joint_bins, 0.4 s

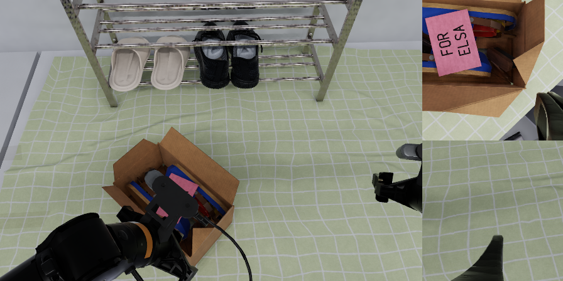R joints -3 54 -43 -4 41 7, 267 -324 210, 65 -9 -76, -13 -99 1, 80. L joints -58 63 -64 7 69 -15, 161 105 241, 31 -30 -90, -68 -73 1, 0. Camera 6 50 777, 54 -2 -84, -3 -100 0

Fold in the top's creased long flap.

128 128 128 128 128 128 204 159 116 142 123 126 136 0
